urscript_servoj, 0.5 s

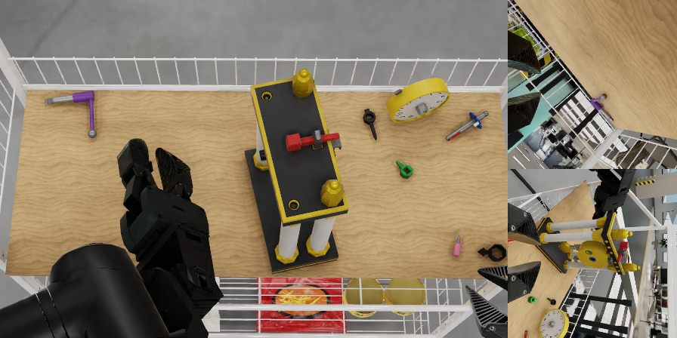R joints -16 -89 59 -118 -61 -17 10, 425 -210 186, 61 72 -35, 77 -64 1, 20. L joints -57 35 -82 -97 -105 -42 -68, 605 159 114, 85 21 -48, 15 78 61, 23. Camera 238 30 1025, 35 0 -94, 1 -100 0
servoj([-0.2861, -1.5486, 1.0319, -2.0662, -1.0567, -0.2888, 0.1798]) # right
rq_move(200) # right
servoj([-1.0005, 0.6051, -1.4259, -1.6919, -1.8366, -0.7362, -1.1918]) # left
rq_move(192) # left

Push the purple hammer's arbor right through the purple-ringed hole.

rq_move(201) # right
servoj([-0.9833, 0.6546, -1.2716, -1.5622, -1.6308, -0.6573, -1.0482]) # left
rq_move(190) # left
